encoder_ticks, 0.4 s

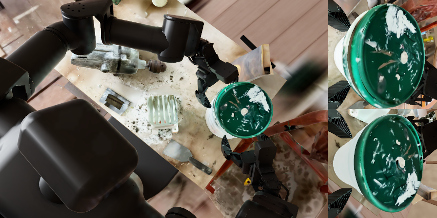R joints 36 -46 -23 -136 -23 44 40, 347 -281 155, 49 51 -71, 72 -69 1, 105. L joints -60 17 -74 -87 23 36 -49, 411 -160 154, -14 -68 -72, -98 21 -1, 105. Camera 160 -88 1017, 10 8 -99, 62 -78 0
2456,1527,1782,506,1791,2550,2501,105,1370,2242,1202,1056,2313,2459,1496,105

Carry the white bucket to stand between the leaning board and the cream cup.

2451,1528,1757,472,1770,2563,2515,105,1356,2240,1209,1020,2338,2466,1489,105
